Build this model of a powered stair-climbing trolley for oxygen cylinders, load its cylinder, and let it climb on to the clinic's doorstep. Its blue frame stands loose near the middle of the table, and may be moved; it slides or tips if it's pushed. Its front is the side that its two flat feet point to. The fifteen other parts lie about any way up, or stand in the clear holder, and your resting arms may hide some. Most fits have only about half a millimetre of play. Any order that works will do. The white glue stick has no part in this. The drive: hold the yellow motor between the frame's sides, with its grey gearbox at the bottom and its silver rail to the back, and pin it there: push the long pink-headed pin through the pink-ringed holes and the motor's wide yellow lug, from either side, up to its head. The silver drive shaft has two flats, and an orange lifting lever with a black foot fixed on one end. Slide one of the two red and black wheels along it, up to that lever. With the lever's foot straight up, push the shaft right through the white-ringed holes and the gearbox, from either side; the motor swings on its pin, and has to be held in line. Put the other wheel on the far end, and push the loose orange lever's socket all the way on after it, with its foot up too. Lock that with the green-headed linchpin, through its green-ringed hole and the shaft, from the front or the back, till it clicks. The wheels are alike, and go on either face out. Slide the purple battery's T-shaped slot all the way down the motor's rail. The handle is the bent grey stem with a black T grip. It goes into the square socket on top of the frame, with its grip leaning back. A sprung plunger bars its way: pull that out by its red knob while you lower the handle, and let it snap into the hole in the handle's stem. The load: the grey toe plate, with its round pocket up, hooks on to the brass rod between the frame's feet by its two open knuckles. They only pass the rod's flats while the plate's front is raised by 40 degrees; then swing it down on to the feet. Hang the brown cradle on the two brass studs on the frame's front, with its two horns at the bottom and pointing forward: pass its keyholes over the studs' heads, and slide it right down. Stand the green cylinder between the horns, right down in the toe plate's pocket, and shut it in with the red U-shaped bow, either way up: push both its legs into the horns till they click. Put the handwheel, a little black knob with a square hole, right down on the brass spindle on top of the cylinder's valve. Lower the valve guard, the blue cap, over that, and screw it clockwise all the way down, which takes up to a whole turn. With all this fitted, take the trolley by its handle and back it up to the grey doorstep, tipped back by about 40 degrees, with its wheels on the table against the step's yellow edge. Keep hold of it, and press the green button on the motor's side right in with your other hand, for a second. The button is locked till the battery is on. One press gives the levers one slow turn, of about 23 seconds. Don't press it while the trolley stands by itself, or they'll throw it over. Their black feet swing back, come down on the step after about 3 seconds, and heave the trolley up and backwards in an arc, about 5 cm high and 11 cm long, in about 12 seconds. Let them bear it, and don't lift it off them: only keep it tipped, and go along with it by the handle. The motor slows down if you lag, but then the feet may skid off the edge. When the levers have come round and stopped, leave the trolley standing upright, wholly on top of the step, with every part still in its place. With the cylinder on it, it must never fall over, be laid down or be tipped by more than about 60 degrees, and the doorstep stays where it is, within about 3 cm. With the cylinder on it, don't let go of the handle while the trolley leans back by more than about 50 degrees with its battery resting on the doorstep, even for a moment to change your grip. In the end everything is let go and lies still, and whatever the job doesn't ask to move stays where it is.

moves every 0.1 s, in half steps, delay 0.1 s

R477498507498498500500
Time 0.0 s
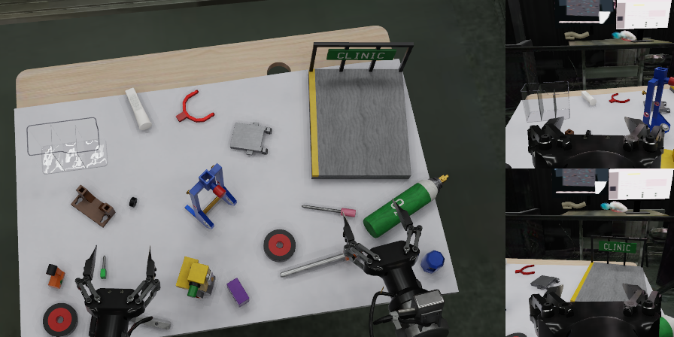C570 R544780341477531592597502523088e589756184 L443782324501530595600504498088e433754162

R455496516
R439486518490486497460
R436486514481476493460e552522578
R435472518481474491460e558526598
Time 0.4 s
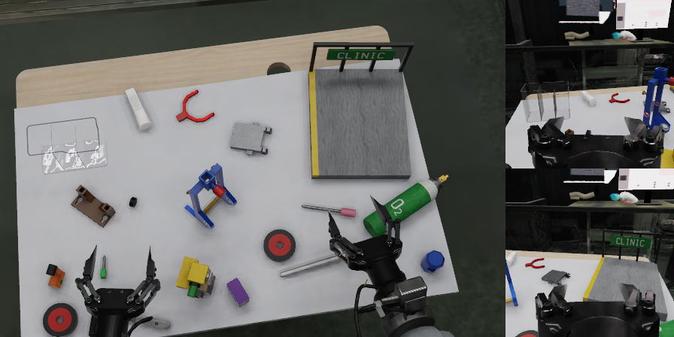C570 R534781343470540586595502532058e591760193 L443782324501530595600504498088e433754162

R429472517481476489478
R452476512489484494490
R452476510491486493500e639446656
R440486508483484488500
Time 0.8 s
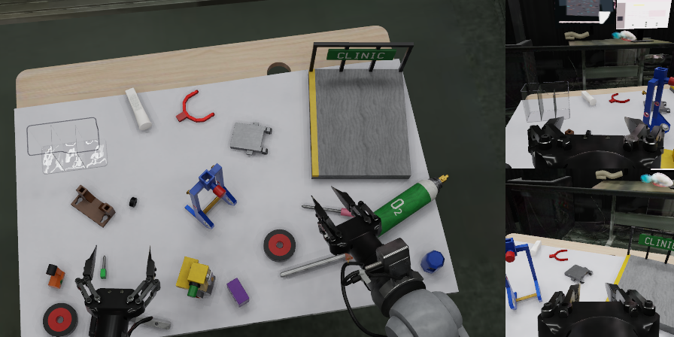C570 R523777345462552577590503543037e605759218 L443782324501530595600504498088e433754162

R447484507486484486500e616406703
R445482507486484486500e564408690
R434480507484484486500
R446478515487486488500
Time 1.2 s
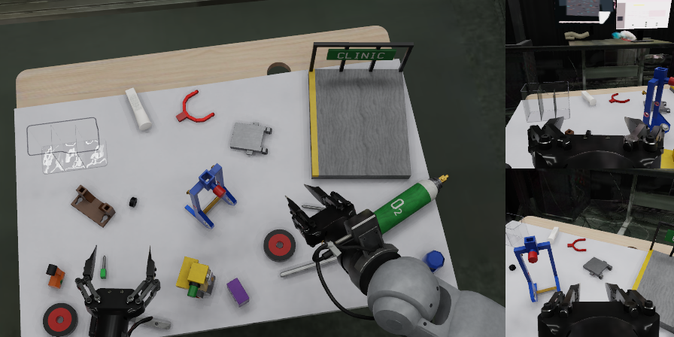C570 R510775346459565564585502552037e622741255 L443782324501530595600504498088e433754162

R444476515487488488500e485420643
R440480512486488484500e468406649
R444476515490486487500
R444476513488488486500
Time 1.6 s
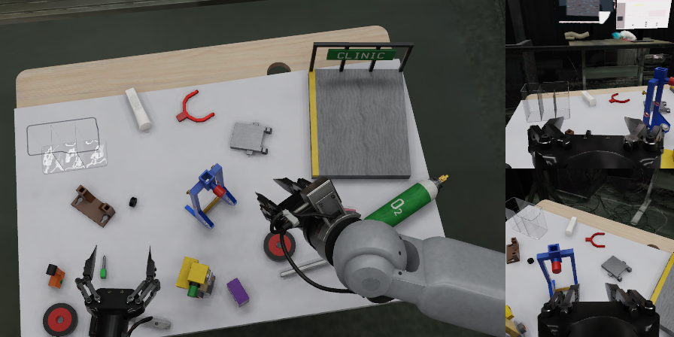C570 R497771347459575553580501560037e618725284 L443782324501530595600504498088e433754162

R444480509486488486500e446402604
R448476513489488489500e448402586
R474486515495494491500
R477490507495496493500
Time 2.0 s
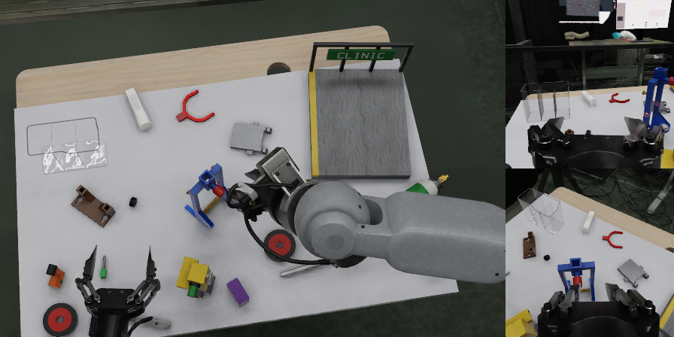C570 R487768347462582543575500566037e608709300 L443782324501530595600504498088e433754162

R476494499493494493500e469442534
R475488505495494493500e469434532
R483490508497496494500
R485492504497496496500
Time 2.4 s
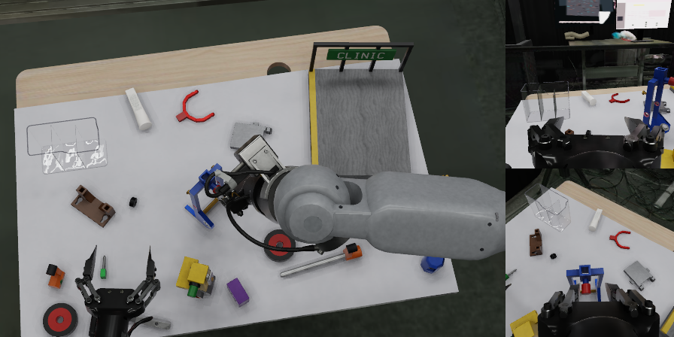C570 R483766347464586537572500569037e603700306 L443782324501530595600504498088e433754162

R488496502496496497500e482454514
R488494502496496497500e482450514
R490494503497498496500
R488494502497498496500
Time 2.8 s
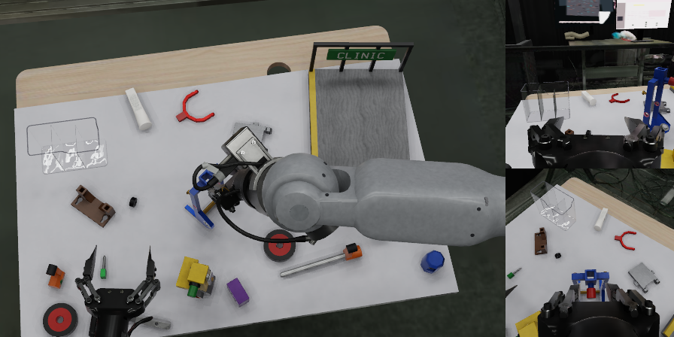C570 R480765346465587533571501571037e599692309 L443782324501530595600504498088e433754162

R494498503e487470506
R499500504e496476501
hold
hold
